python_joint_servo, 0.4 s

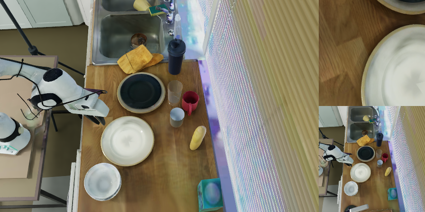R joints 3 -20 -8 -149 -18 150 -14, 490 -60 145, 33 -16 -93, 86 -36 36, 33. Camera 715 -569 1207, 4 47 -88, 100 -8 0
arm.servo_j([0.046, -0.352, -0.140, -2.598, -0.309, 2.614, -0.236])
arm.gripper.move(0.033)

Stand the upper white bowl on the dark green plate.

arm.servo_j([0.019, -0.429, -0.268, -2.630, -0.260, 2.567, -0.386])
arm.gripper.move(0.034)
